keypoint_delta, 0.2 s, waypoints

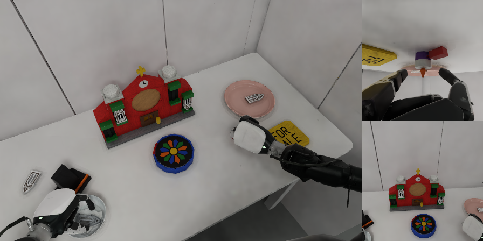R 227 746 509, 20 62 76, -97 1 25, 57, tips -11 111 179, -9 189 179, -9 118 108, -35 125 113, -59 129 105. L -265 745 215, 36 93 -3, 6 1 100, 41, tips 9 118 182, 9 182 180, 12 122 112, 39 125 116, 64 129 106. Camera 789, 0 80 60, 100 0 0

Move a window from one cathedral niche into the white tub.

R500500500496500501504500499t500500500i500500500 L500500500500500508499500492
